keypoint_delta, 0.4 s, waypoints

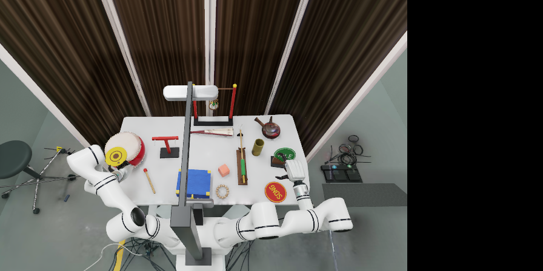R 359 1090 488, -64 63 44, 7 -52 85, 105, tips -16 70 141, -23 160 145, -23 74 84, -38 78 71, -54 82 61. L -503 1135 513, -80 31 51, 49 83 27, 39, tips -5 91 122, 11 123 149, 15 79 82, 32 81 74, 49 84 68. Camera 1309, -2 85 53, 100 2 0

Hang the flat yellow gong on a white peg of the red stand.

L482541467524460547549454568
